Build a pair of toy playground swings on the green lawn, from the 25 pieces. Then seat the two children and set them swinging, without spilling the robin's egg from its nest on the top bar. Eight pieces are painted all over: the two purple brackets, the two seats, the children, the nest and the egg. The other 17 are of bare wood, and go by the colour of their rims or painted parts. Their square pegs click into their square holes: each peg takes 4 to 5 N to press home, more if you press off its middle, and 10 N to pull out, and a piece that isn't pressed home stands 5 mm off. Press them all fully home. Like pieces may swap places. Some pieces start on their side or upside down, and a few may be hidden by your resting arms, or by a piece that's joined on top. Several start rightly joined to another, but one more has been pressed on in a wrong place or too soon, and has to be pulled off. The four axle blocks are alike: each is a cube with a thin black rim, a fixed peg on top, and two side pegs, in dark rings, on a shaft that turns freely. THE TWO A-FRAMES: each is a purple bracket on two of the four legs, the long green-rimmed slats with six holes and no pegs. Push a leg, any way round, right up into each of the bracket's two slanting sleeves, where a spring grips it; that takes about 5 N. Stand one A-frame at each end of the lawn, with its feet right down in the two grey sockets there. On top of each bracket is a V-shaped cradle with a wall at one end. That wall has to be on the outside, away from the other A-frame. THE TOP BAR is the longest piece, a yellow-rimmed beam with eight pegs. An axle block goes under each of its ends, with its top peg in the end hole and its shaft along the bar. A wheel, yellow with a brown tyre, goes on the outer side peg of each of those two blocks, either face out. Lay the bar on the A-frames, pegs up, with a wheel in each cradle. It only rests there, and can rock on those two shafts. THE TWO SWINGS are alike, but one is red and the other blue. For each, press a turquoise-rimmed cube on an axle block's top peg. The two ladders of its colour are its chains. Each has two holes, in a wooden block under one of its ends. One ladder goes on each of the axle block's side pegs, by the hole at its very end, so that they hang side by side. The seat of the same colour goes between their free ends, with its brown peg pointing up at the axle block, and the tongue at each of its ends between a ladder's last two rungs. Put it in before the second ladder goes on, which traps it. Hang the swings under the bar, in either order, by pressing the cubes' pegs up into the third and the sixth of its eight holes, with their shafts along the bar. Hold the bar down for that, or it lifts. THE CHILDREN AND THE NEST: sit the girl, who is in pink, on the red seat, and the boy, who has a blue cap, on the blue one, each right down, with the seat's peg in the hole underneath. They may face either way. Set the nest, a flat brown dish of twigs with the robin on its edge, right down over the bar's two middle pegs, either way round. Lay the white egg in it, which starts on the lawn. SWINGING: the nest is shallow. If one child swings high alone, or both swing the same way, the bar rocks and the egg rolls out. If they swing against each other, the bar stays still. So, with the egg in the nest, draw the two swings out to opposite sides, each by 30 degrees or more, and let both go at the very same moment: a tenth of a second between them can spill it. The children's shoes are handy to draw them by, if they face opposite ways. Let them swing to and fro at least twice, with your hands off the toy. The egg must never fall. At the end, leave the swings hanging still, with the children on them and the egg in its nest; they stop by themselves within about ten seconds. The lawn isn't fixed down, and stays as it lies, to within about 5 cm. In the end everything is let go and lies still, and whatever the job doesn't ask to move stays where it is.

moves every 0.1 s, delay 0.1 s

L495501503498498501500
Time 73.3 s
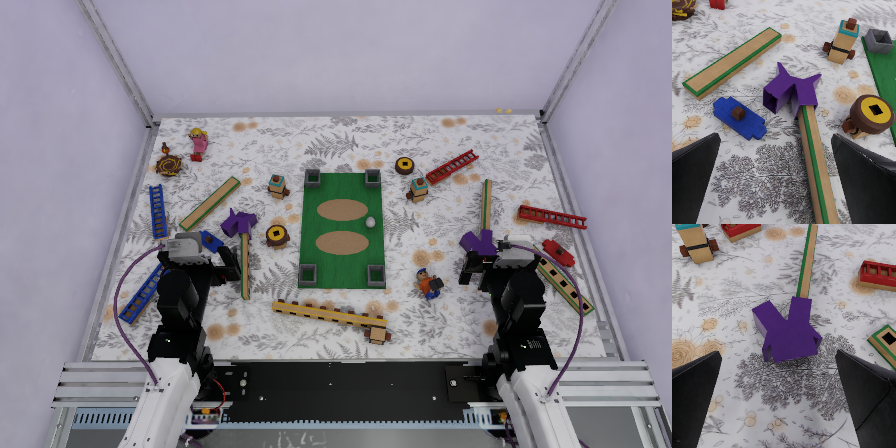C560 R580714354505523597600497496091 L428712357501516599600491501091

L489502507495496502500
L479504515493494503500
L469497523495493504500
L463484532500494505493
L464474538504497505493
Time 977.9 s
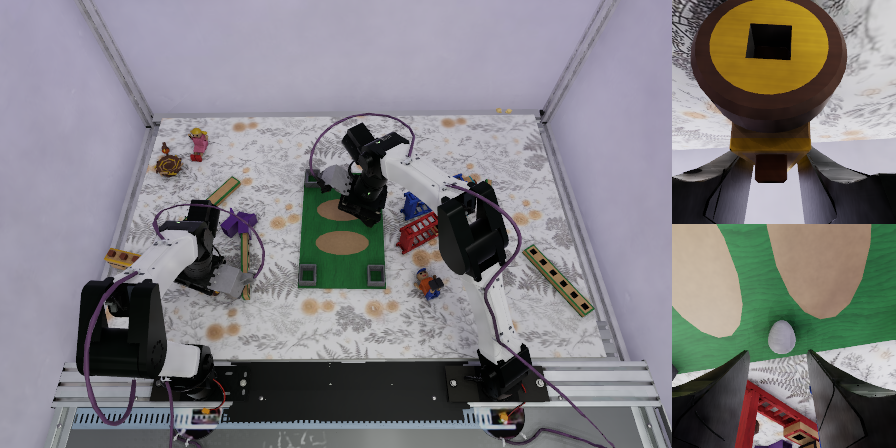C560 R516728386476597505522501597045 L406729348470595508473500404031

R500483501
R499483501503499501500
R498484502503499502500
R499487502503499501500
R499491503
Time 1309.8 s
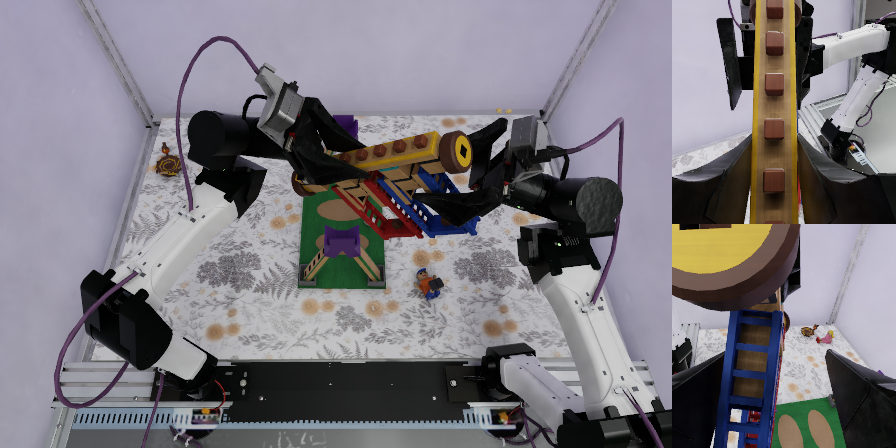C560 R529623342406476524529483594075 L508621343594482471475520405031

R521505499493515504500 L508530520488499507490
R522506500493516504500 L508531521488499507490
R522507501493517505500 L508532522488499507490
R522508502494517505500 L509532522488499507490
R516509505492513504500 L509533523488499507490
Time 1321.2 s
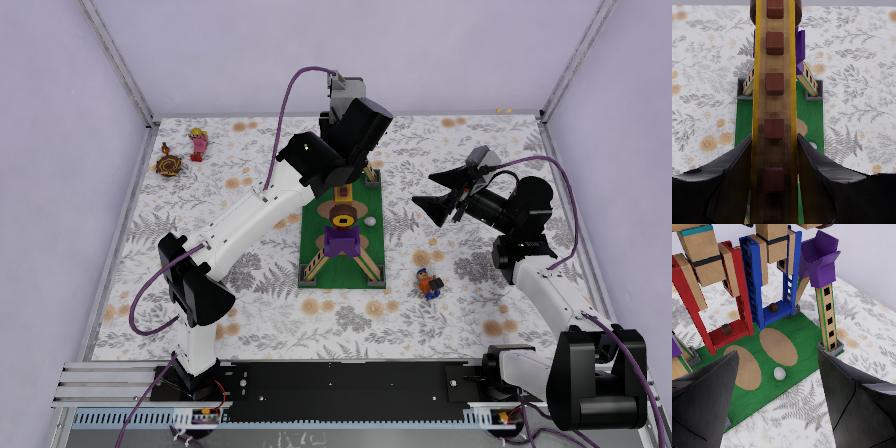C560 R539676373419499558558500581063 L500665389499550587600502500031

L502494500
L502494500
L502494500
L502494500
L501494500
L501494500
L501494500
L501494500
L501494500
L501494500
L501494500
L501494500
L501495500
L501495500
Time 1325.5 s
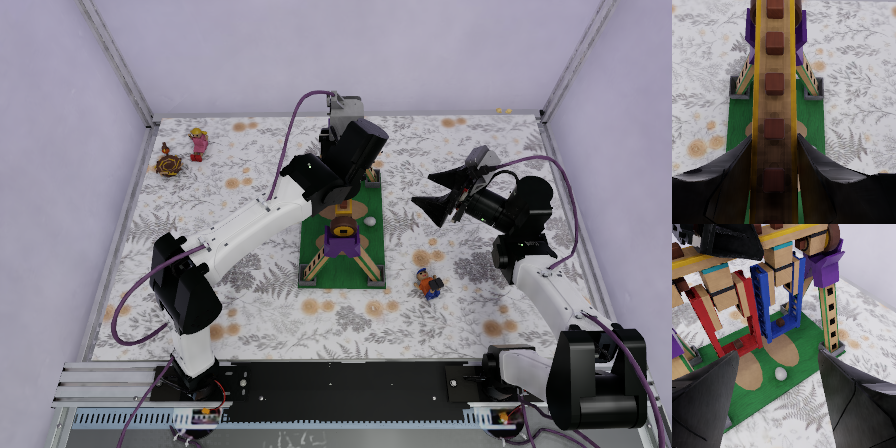C560 R539675373418499558558500582063 L500675389500548588600500499031

L500509493
L500507493
L500506493
L500505493
L500505494
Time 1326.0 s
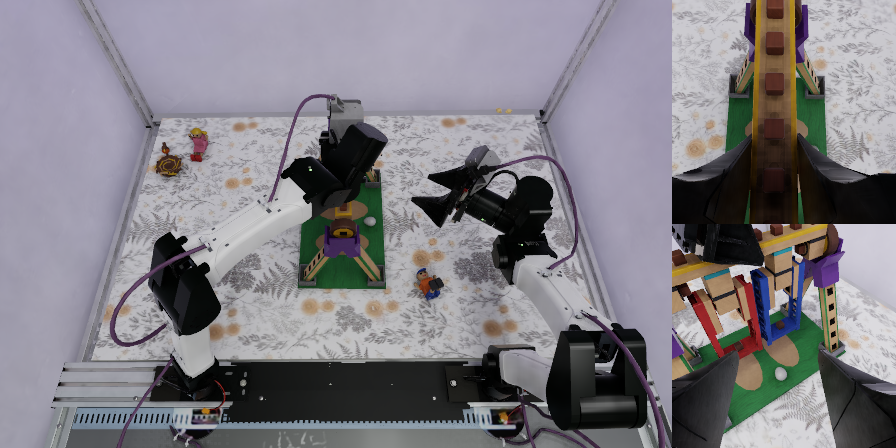C560 R539675373418499558558500582063 L500677389500548588600500499031

L500505494
L500506494
L501506493
L501506493
L501505493
L500505494
L500505494
L500505494
L500505493
L500505493
L500505494
L500504495
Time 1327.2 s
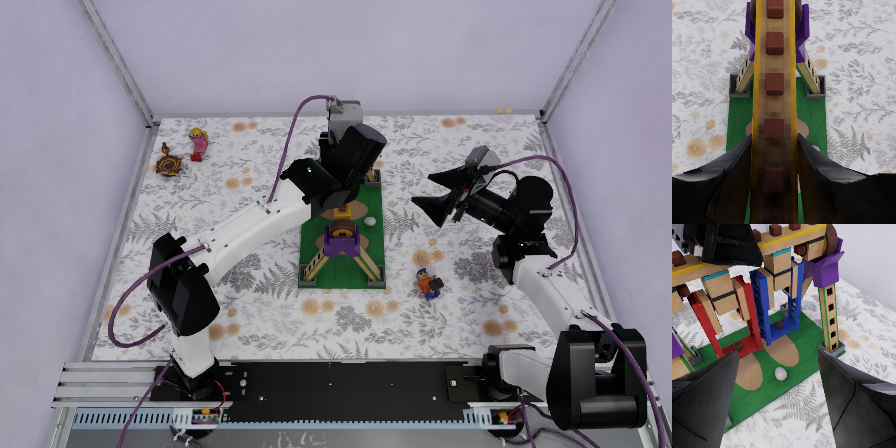C560 R539675373418499558558500582063 L500677389500548588600501499031

L500504495
L500504496
L501503497
L501503499
L501503499
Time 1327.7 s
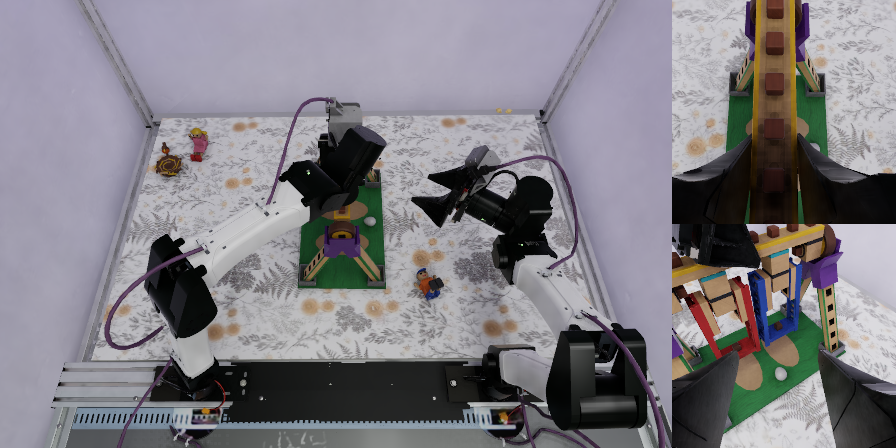C560 R539675373418499558558500582063 L499677388501548588600500499031

L501503499
L501503499
L501503499
L500503499
L501503499
L501503499
L501503499
L500503499
R499500499499500498500 L501503499500501501523
R498500499497500497500 L501503498500501501523
R498502498494501496500 L501503498500501501522
R498505496492501494500 L499509497498501503500
R499508495490502492500 L498518498495500506500
R500509495489503491500 L497524498494500507500
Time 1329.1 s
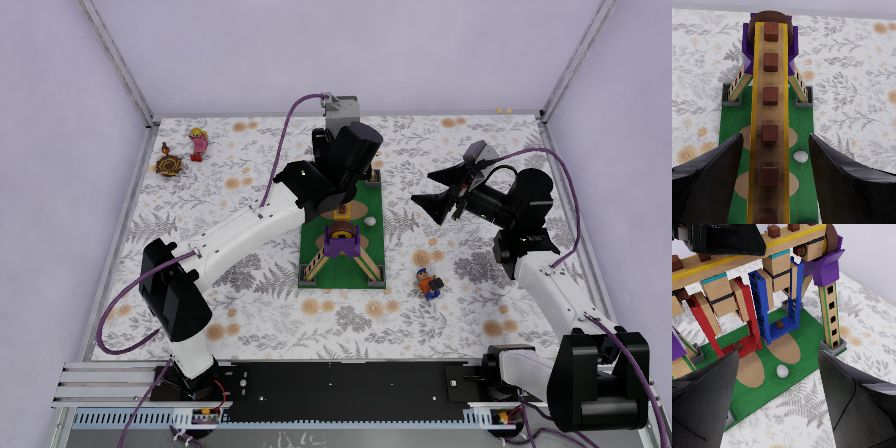C560 R538674373418505557558502582063 L501671388504542591600494498053

R501512494488503490500 L497521496493500508500
R502516492487504490500 L497516494493501508500
R503519490485504489500 L497508491493501508500
R504520489485504488500 L496499489493501508500
R504519488484504487500 L496491488493500507500
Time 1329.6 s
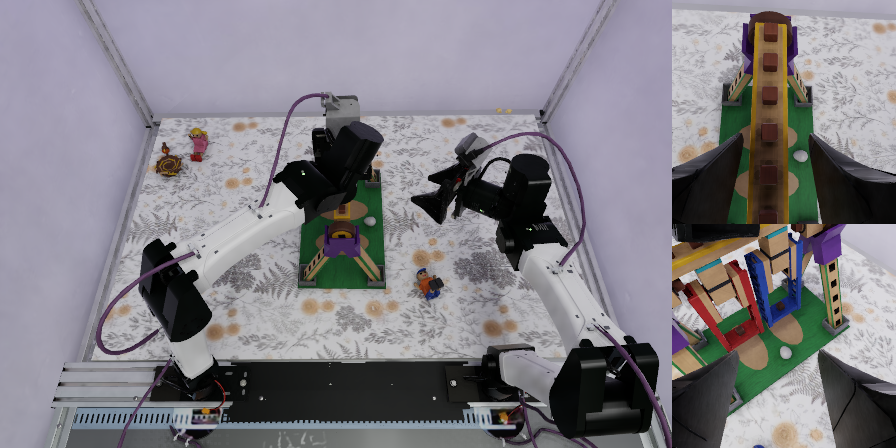C560 R539676372422521559561506579063 L501669387505542591600494497053

R505521486483504487500 L495491487493500508500
R505524485481504486500 L494495486492499509500
R506528484480504485500 L494500486491499510500
R507532482478504483500 L485502490490499511500
R508533480476504482500 L475503496489499511500
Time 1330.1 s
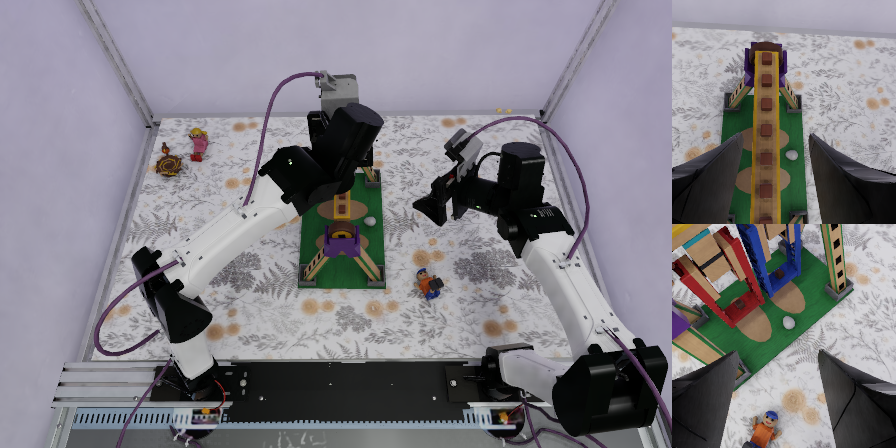C560 R540679369429541557566510575063 L500652383507538592599491496053

R509532478476504482500 L464519505489500512500
R509531477477504483500 L456530512488501512500
R509528478481504485500 L459536513489502512500
R509527478482503486500 L464536514490504509500
R509524479482503486500 L471535515492506507500
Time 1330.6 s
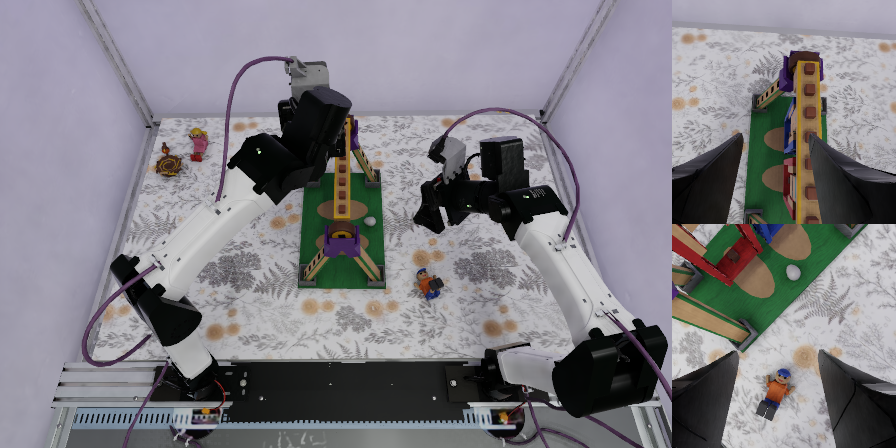C560 R541687364441565548571515568063 L485652387501542591600496501053

R508521481483503486500 L474537516492507506500
R508521481483503486500 L471538518492506505500
R509521480483503487500 L472538519493507505500
R509521479482504487500 L471539520493507504500
R508516482486503490500 L482534514493507504500
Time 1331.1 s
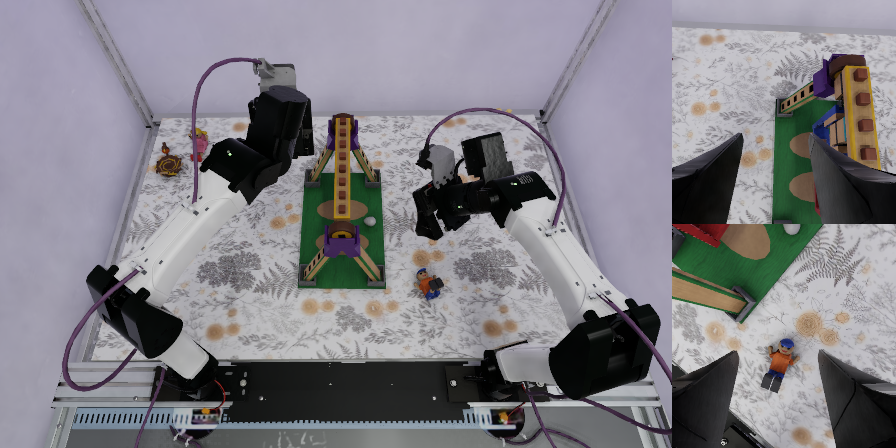C560 R543693360453580537575515564063 L470659393500543590600498500053

R507515481486503490500 L483534515493507503500
R507514480485504490500 L482536515493507503500
R507515480484504489500 L472541518493506503500
R506513482486504491500 L477537514493505503500
R507514481486504490500 L480537514493506503494
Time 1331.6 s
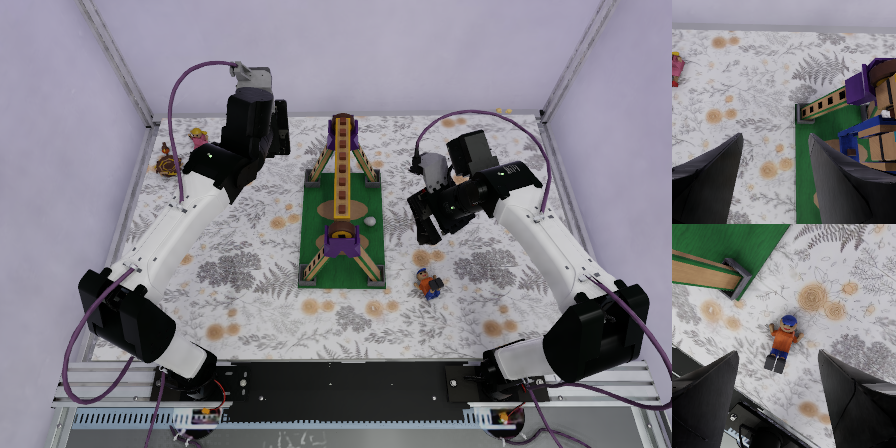C560 R545697357463589527579515560063 L458666399500544590600499501053

R507514480485504489500 L481536514494507502494
R507515479483504488500 L474541517493507502500
R507513481486503490500 L478538513493506502500
R508512480485504490500 L480538514493506502500
R509511479485504489500 L482541515493508502500
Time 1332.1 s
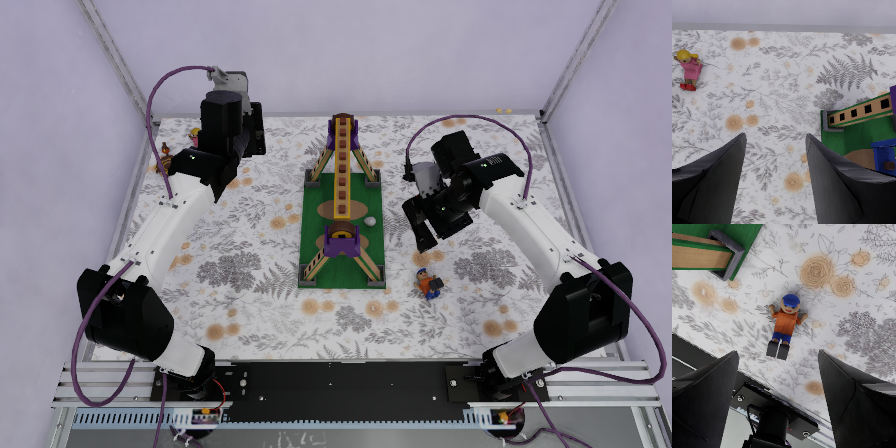C560 R546701354473595516582515555063 L449671404500543590600500499048

R508512478484504488500 L475547517492507501500
R507511479486503490500 L479545514491506501500
R508510478485503489500 L480549515491506501500
R509509479485503489500 L483553516491508501500
R509510478483504487500 L476558518490507501500
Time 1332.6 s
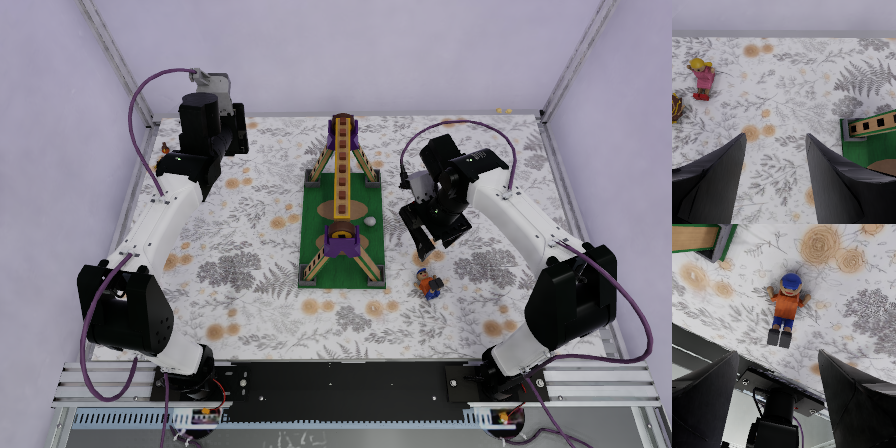C560 R547705351482598504585513551063 L439676409502541591600501498048

R508509479485503489500 L479553515490506501500
R509508478485503489500 L480553514490506501500
R509506478485503488500 L481552514491507500500
R510507477483504487500 L476556517491507500500
R509505478485503489500 L480554512490506499500
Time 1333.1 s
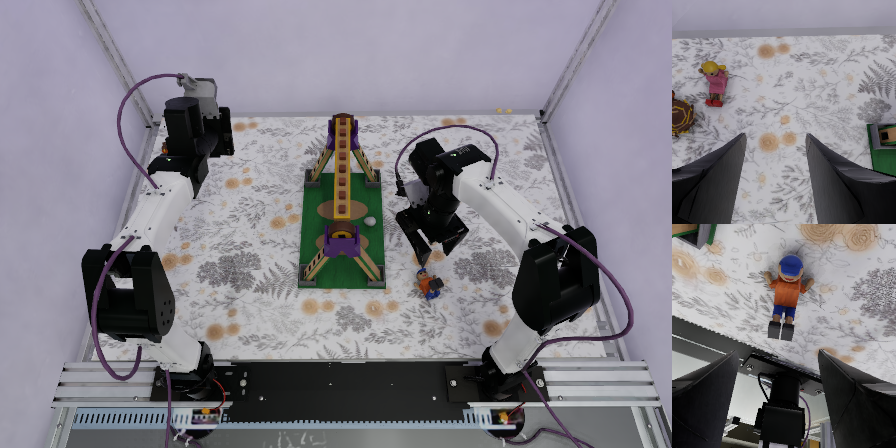C560 R547709348492599492588511547063 L427685415501542591600503497048

R509505478484503488500 L480556511490506499494
R510502477484503487500 L481555511491507499494
R509503477482503486500 L475557515492507499500
R510502478484503488500 L480555510491506499500
R511501477483503487500 L480556509490507498500
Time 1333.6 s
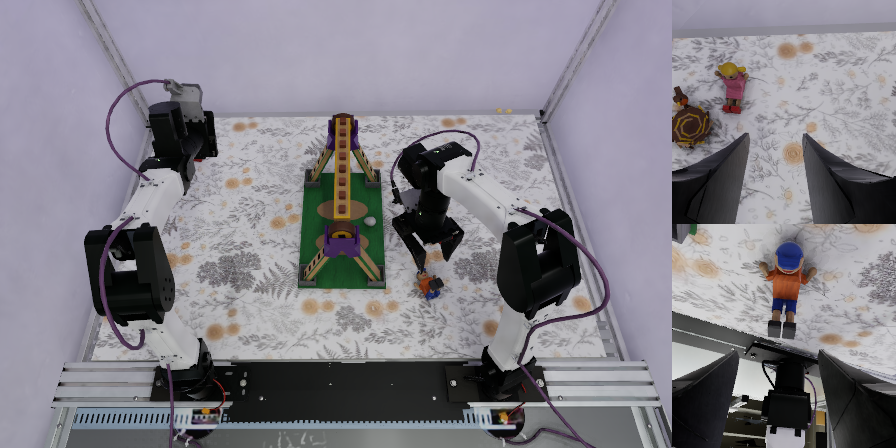C560 R548712346501598479590508543063 L416695421501543590600504497042

R511498478483503487500 L481554510491507498500
R510498478481503485500 L476556513492507498500
R510497478484502487500 L481551510492506498500
R510495478485502488500 L481546511493506497500
R510492479487502489500 L484538512495507497500
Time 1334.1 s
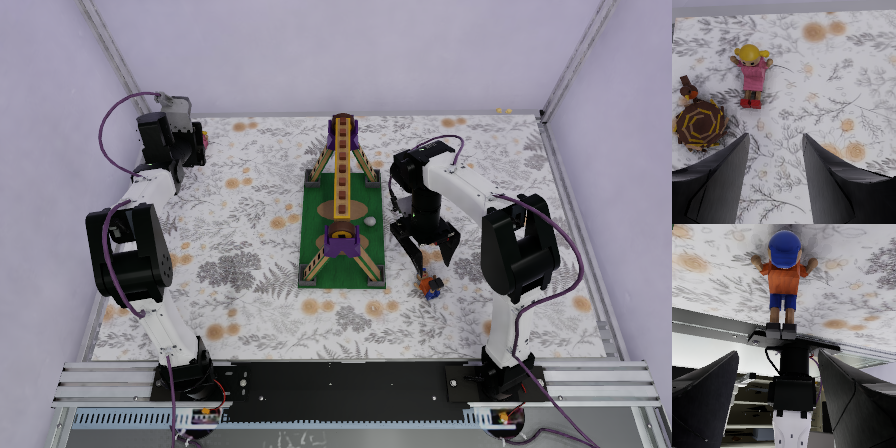C560 R549715344509594467592505539063 L407707424502547588600504496042

R509491481487501490500 L483535515496507497500
R509492482487501490500 L482537512495507498500
R509492481488501491500 L487536508494506497500
R509491482490500492500 L492533506495507497500
R509490482491500493500 L494530505495506497500
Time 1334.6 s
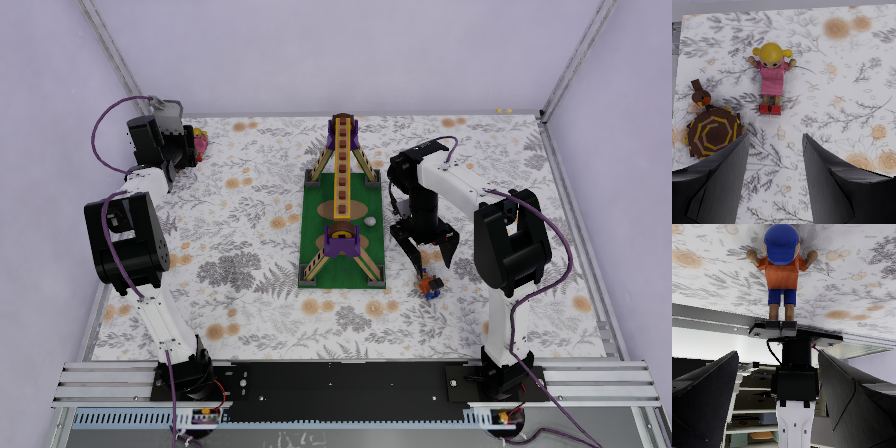C560 R549715344512592462593503537063 L400713429503546588600504494042

R508490483491500493500 L495529505495506497500
R508491483491500494500 L495529504494506497500
R508491483492500494500 L495530503494505497500
R508492483492499494500 L495530502494505497500
R508492483492499494500 L495532501494505496500
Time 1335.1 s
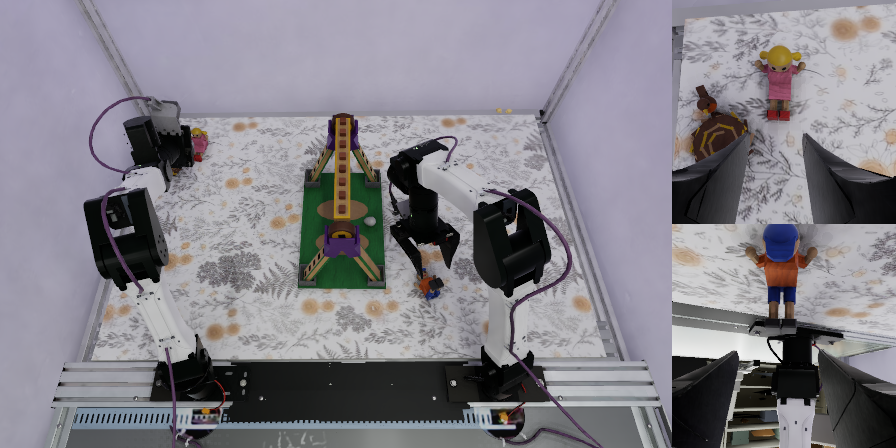C560 R549714344512592462593503537063 L397715431504546589600505493042

R508492483492499494500 L496531501494505496500
R508491483492500494500 L498528500494505496500
R508492483492500494500 L500526500494505496500
R508492484492500494500 L502524499494505496500
R507493486493500495500 L502524499494505496500
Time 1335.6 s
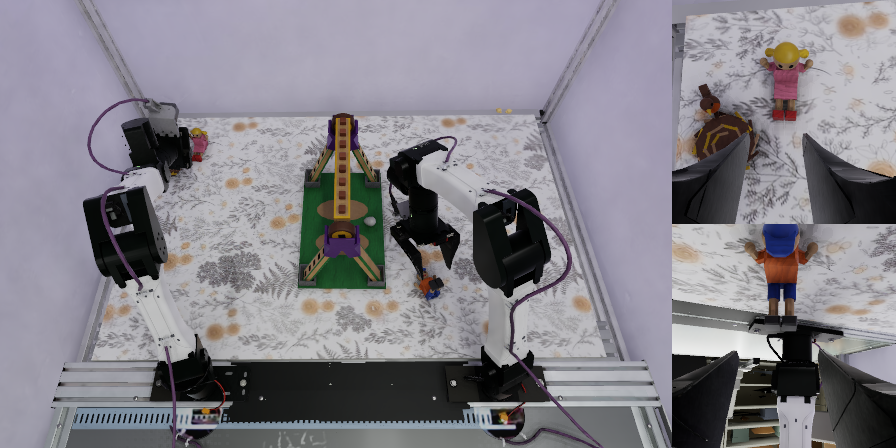C560 R549714343513591461593502537063 L396716431504546589600505493042

R507493486493500495500 L502526498494504496500
R507493487493500495500 L501526498493504496500
R507494487493500495500 L501526498493504496500
R507494487493500495500 L502527498493504496500
R506494487493500496500 L502527497493504496500
R506494487494500496500 L502528497493504496500
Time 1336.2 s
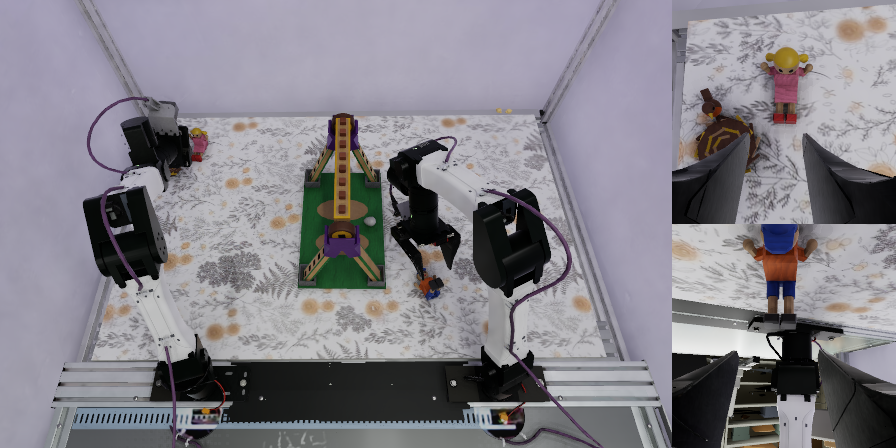C560 R549714343514591460593502537063 L396715432504545589600505492042

R506494487494500496500 L502528497493504496500
R506494487493500496500 L502528497493504496500
R506494487493500496500 L502528497493504496500
R506494487494500496500 L502528497493504496500
R506494487494500496500 L501526496493504496500
R506494487494500496500 L501518496494503497500
R506494487494500496500 L501508496496502498500
R506494487494500496500 L502501498
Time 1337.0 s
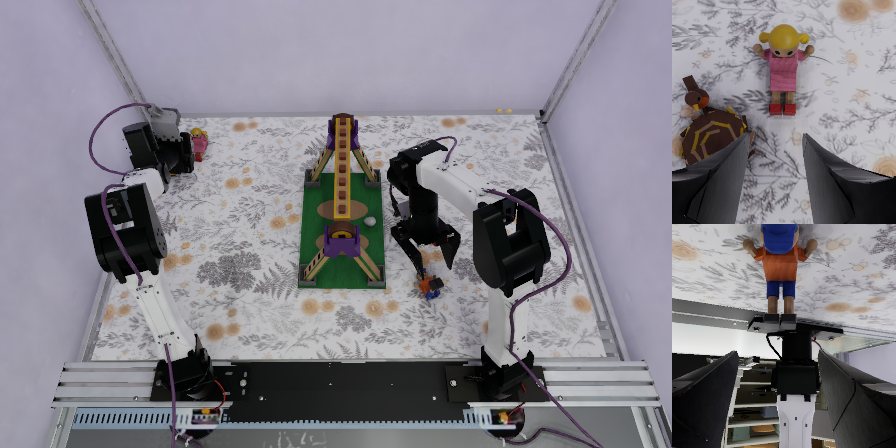C560 R549714343514591460593502537063 L396722431508549587599502490042

R506494488494499496500 L502501498
R505496490495499497500 L502502498
R504498493496500498500 L502502498
R503499495497500498500 L502502498
R503500496 L501502498
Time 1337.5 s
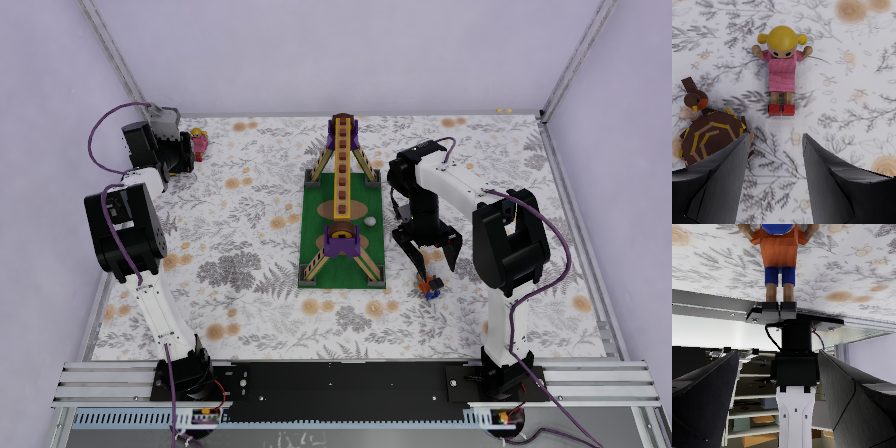C560 R550712340516589457593501537063 L396722431509549587599502489042

R502500496 L501502498
R502500497 L501502498
R502500497 L501502498
R502501497 L501502498
R502501497 L501502498
R502501498 L501502498
R502501497 L501502498
R502501497 L501502498
R502501497
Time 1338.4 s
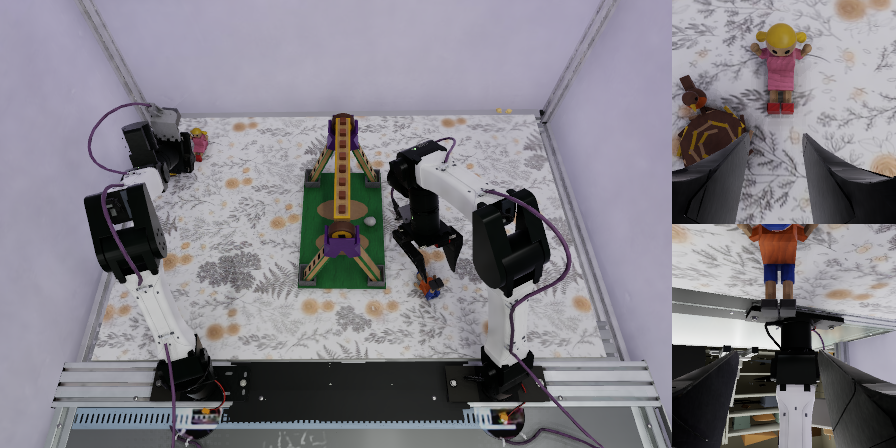C560 R551712340517589457593501537063 L396722431509550586599501489042

R502501498
R502501497
R502501497
R502508495 L503505506
R503515493 L507510511500502500500
R504522492 L507516516
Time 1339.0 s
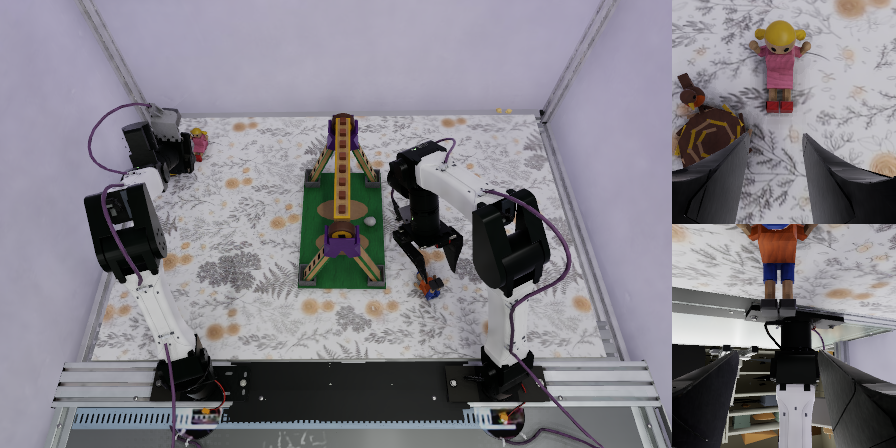C560 R551713339518587454593500537063 L396723432509550586599501488042

R502525495 L509521517
R500524499503500501500 L508519515
R499520501504500502500 L509512514
R499517503504500502500 L508505514503501501500
R499515502504500502500 L506502514504500501500
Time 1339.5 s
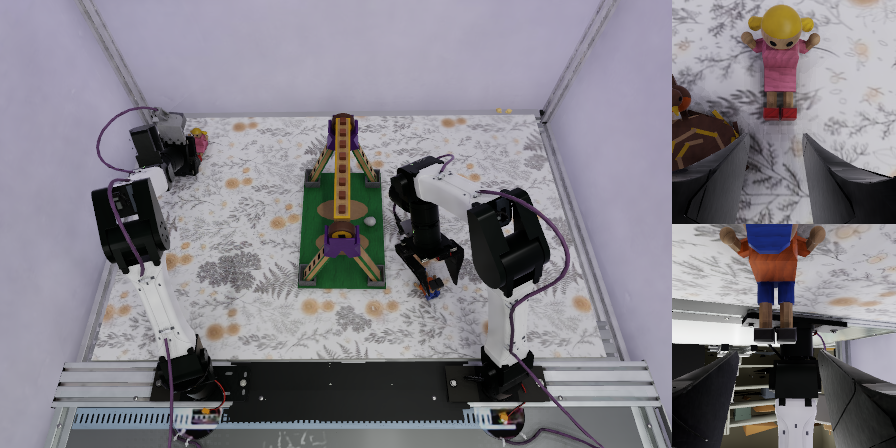C560 R553720336519586453593500537063 L397731435511553584599500487042

R499513502504500501500 L505503513504500501500
R499513502503500501500 L505505512
R499510502503500501500 L505504511
R499510502503500501500 L505504510
R499510501 L505505509
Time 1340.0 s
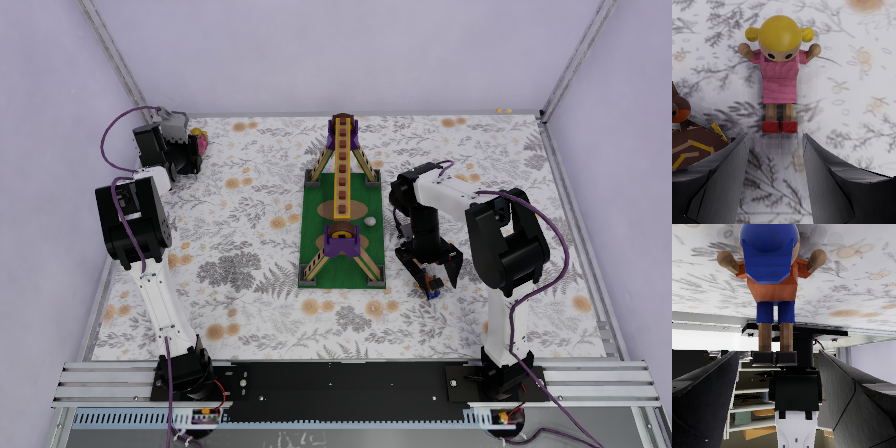C560 R553723335518587454593500537063 L397732438511552585599501487042

R499508501 L505504508
R499506502 L505503507
R499505502 L505502505
R499504502 L505500505
R499504502 L505501505
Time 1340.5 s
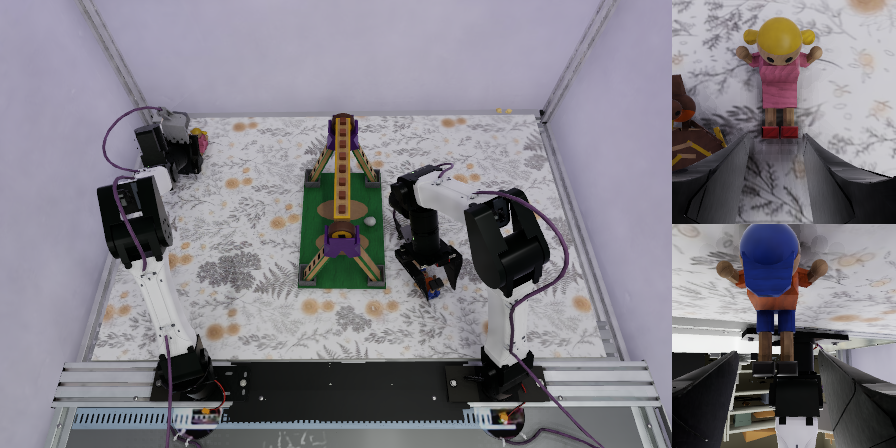C560 R553725335518587454593500537063 L397733438511551585599501486042

R499503502 L505501505
R499503502 L504501505
R499503501 L505501505
R500503502 L505500505
R500503502 L504501505
R500503502 L504501505
R499503501 L504501505
R499503501 L505500505
R499503501 L504500505
R500503501 L504500504
R500502501 L502500504
R500502501 L502500504
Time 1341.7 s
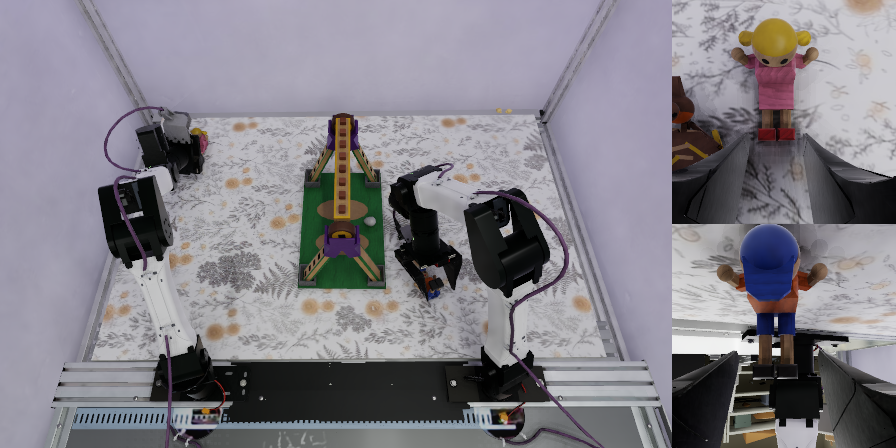C560 R553725335518587455593500537063 L398733439512551585599501486042

R500502501 L502500503
R499502501 L502500503
R499502501 L502500503
L502500503
L502499503
L502500503
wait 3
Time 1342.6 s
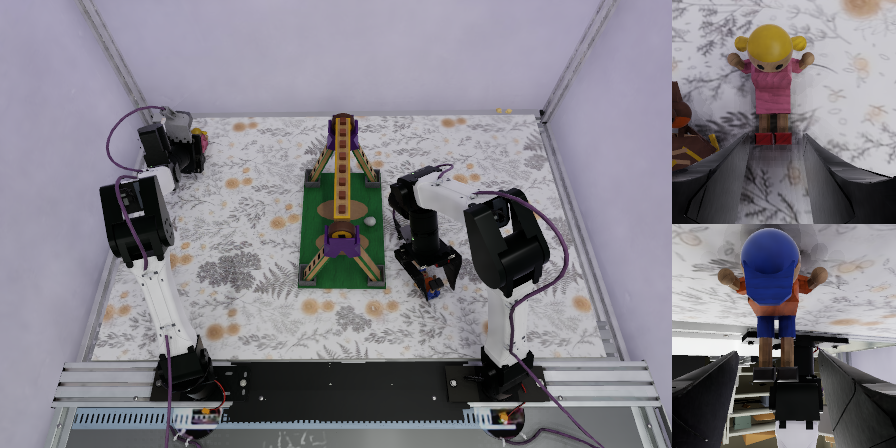C560 R553726335518588455593500537063 L398733439511550586599502486042

hold
R500499500500500500460 L499500500500499499460
R500499499500499500460 L500500500500499499460
R500499499500499500460 L500500500500499499472
R500499499500499500472 L500500500500500499473
